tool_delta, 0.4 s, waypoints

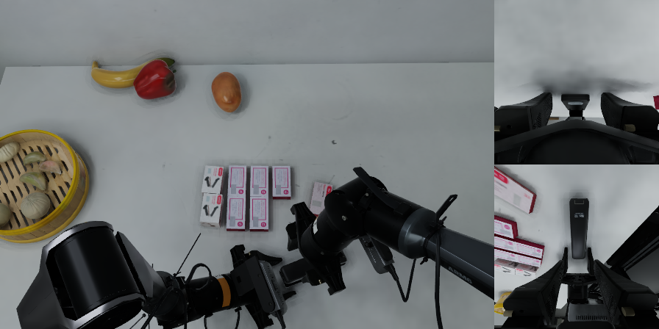R 67 736 169, -24 97 -10, 37 0 -93, 50. L 33 818 157, 75 59 28, -35 1 94, 57. Camera 830, -3 90 43, 100 3 0

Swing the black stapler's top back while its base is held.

R500500500500500500501 L500500505500498500499
